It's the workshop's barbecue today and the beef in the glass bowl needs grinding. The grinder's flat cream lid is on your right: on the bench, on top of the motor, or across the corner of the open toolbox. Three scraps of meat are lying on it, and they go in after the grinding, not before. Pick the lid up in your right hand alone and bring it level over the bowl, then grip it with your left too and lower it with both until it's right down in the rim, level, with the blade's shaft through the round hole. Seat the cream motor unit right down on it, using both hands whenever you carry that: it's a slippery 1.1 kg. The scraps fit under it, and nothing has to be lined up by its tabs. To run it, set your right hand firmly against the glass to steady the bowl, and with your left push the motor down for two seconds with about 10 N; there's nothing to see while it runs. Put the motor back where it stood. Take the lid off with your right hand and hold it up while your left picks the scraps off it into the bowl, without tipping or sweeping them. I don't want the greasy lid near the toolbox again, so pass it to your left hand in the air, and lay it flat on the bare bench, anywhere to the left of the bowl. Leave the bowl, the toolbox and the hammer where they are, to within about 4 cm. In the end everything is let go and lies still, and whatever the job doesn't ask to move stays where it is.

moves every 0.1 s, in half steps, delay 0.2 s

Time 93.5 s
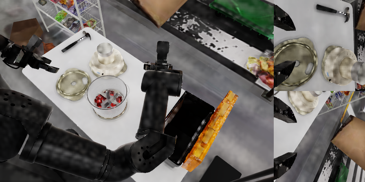C558 R521687408503565576600504492079e493631282 L375722433540583539571498430078e286611412

hold
hold
hold
hold
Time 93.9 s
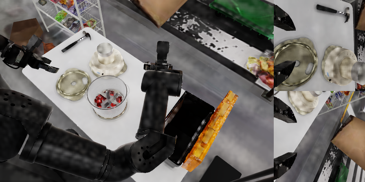C558 R521687408503565576600504492079e493631282 L375722433540583539571498430078e286611412

hold
hold
hold
hold
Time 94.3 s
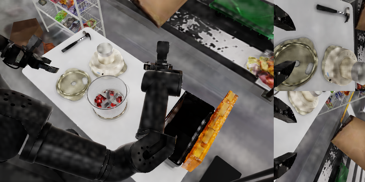C558 R521687408503565576600504492079e493631282 L375722433540583539571498430078e286611412

done
